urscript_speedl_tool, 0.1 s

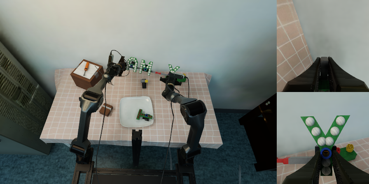R 250 853 691, 25 30 92, 96 2 -27, 20. L -87 870 803, 24 62 75, 19 -79 59, 12. Camera 1019, 2 84 54, 100 -2 0

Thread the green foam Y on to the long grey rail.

speedl(in_tool([0.000, 0.047, -0.001, 0.14, -0.09, -0.03]), a=5) # right
rq_move(207) # right
speedl(in_tool([0.020, -0.011, 0.005, 0.04, 0.12, 0.02]), a=5) # left
rq_move(255) # left
